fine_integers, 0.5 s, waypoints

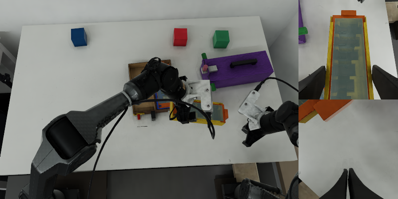R 199 -323 53, 12 13 -98, 75 -66 0, 0. L 257 -139 125, -9 -47 -88, -100 8 5, 69. Camera 0 -1 853, 37 -1 -93, -3 -100 0
19853,-32321,5307,-27893,-12562,-2560,0,25654,-13899,12490,18511,-19852,4101,6860

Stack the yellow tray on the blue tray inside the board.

19783,-32282,5342,-27929,-12664,-2463,0,28733,-10051,14634,23801,-15978,4972,2798
